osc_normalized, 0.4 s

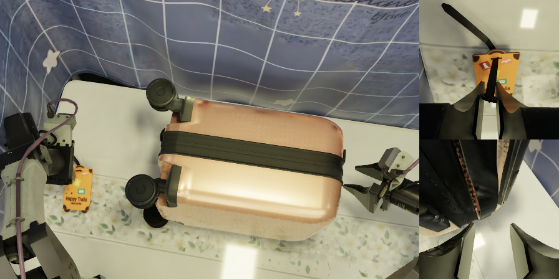R 351 -257 161, 41 85 -35, 90 -43 1, 45. L 270 387 65, 34 -3 -94, 7 -100 5, 14. Camera 55 7 1062, 34 6 -94, 17 -98 0

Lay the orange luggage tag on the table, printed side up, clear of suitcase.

[0.000, -0.005, 0.002, -0.002, 0.003, 0.003, -0.05, 0.055, 0.005, -0.090, -0.002, 0.029, 0.001, 1.00]
